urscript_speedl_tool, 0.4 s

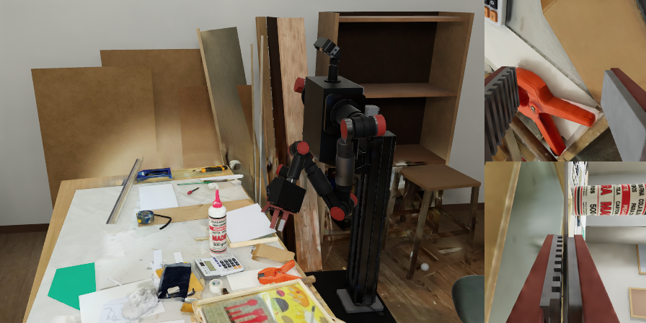R 90 798 1600, -52 18 -84, -14 -98 -12, 2. L 122 738 1362, -32 84 -44, 64 53 55, 40. Camera 849, 0 34 94, 100 0 0

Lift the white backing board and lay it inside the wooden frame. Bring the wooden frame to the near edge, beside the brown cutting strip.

speedl(in_tool([-0.002, -0.015, 0.004, -0.06, 0.01, 0.04]), a=5) # right
rq_move(255) # right
speedl(in_tool([0.000, 0.000, 0.000, 0.00, 0.00, 0.00]), a=5) # left
rq_move(110) # left
